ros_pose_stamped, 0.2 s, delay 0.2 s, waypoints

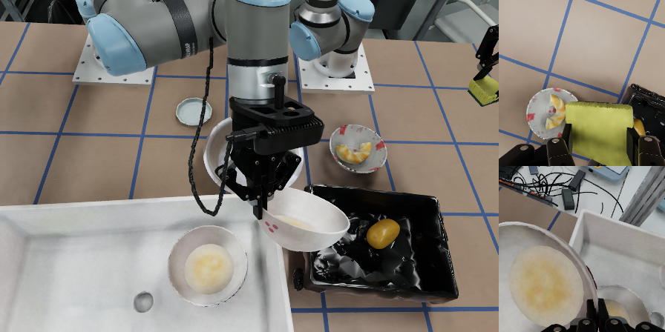R 682 64 340, 56 7 -82, 37 -91 17, 6. L 435 507 366, 0 0 -100, 94 35 0, 47. Camera 870 18 798, -50 6 -86, 1 100 6
right_pose: {position: {x: 0.6821, y: 0.0640, z: 0.3402}, orientation: {x: 0.933, y: 0.205, z: 0.295, w: 0.026}}
right_gripper: {position: 0.0059}
left_pose: {position: {x: 0.4352, y: 0.5065, z: 0.3663}, orientation: {x: 0.570, y: 0.821, z: -0.002, w: 0.000}}
left_gripper: {position: 0.0469}

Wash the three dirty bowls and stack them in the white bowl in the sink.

right_pose: {position: {x: 0.7075, y: -0.0324, z: 0.2579}, orientation: {x: 0.982, y: 0.106, z: 0.142, w: -0.060}}
right_gripper: {position: 0.0001}
left_pose: {position: {x: 0.4356, y: 0.5062, z: 0.3670}, orientation: {x: 0.573, y: 0.820, z: 0.000, w: -0.002}}
left_gripper: {position: 0.0071}
